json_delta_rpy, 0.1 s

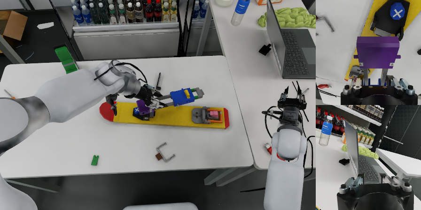R 616 -527 167, 85 -47 -23, -36 -85 39, 32. L 592 -1 124, 11 -68 -73, 96 27 -11, 48. Camera 168 37 896, 47 -1 -88, -3 -100 0

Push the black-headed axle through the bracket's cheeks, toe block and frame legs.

{"right": {"position": {"x": 1.0, "y": -10.2, "z": -6.0}, "rotation": {"roll": 2.6, "pitch": 1.2, "yaw": -2.1}, "grip": 0.34}, "left": {"position": {"x": -2.5, "y": -4.1, "z": -3.0}, "rotation": {"roll": -0.2, "pitch": -1.1, "yaw": -3.9}, "grip": 0.37}}
